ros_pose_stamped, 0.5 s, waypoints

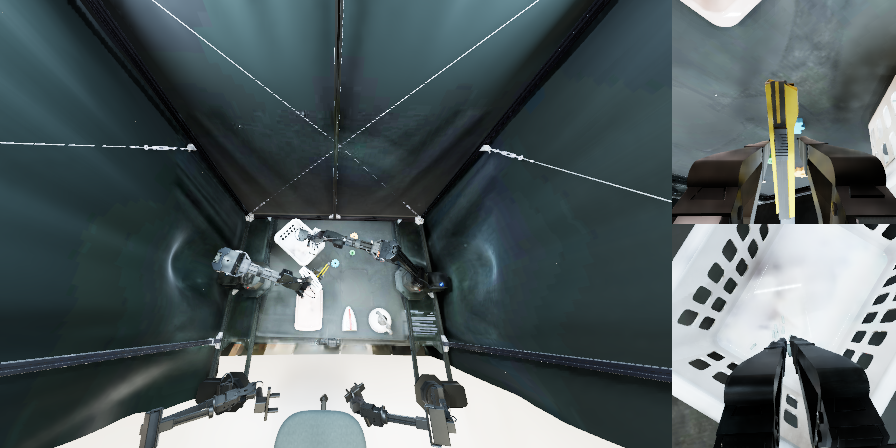R 187 157 111, 7 55 -83, 99 -13 0, 2. L 18 73 107, 41 -40 -82, 70 71 0, 20. Camera -241 1 1259, 45 -1 -89, 1 -100 2
right_pose: {position: {x: 0.1869, y: 0.1569, z: 0.1114}, orientation: {x: -0.719, y: -0.631, z: -0.216, w: 0.193}}
right_gripper: {position: 0.0015}
left_pose: {position: {x: 0.0180, y: 0.0732, z: 0.1071}, orientation: {x: 0.362, y: 0.883, z: -0.114, w: 0.278}}
left_gripper: {position: 0.0200}

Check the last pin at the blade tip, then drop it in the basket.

right_pose: {position: {x: 0.1944, y: 0.1571, z: 0.1196}, orientation: {x: -0.720, y: -0.627, z: -0.225, w: 0.195}}
right_gripper: {position: 0.0000}
left_pose: {position: {x: 0.0180, y: 0.0732, z: 0.1071}, orientation: {x: 0.361, y: 0.883, z: -0.115, w: 0.277}}
left_gripper: {position: 0.0000}
